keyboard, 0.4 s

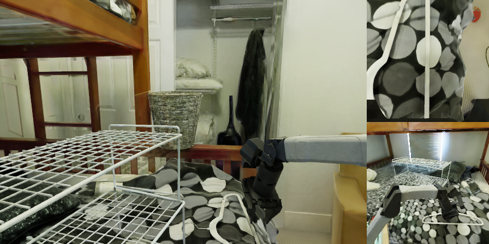R 222 419 657, -5 90 44, 100 5 2, 43. Camera 512, 0 18 98, 100 0 0

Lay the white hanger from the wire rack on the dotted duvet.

> f3 w1
